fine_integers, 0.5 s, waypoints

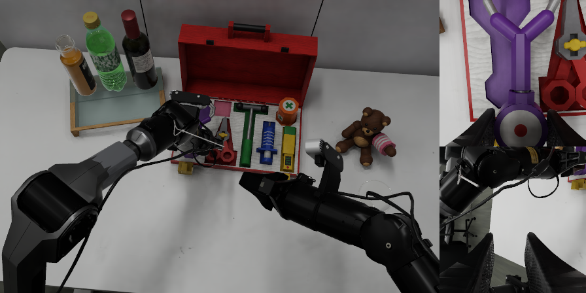R 245 -48 319, 43 78 -45, 10 -54 -84, 24. L 410 78 77, 24 -6 -97, -10 -99 4, 38. Camera 4 -22 954, 42 4 -91, 10 -99 0
24500,-4763,31883,-20777,1532,-5356,2389,40956,7801,7700,30654,-1434,3860,3788

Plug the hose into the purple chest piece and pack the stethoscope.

24494,-4757,31884,-20777,1529,-5354,2406,42812,9200,4106,31130,-213,4273,0
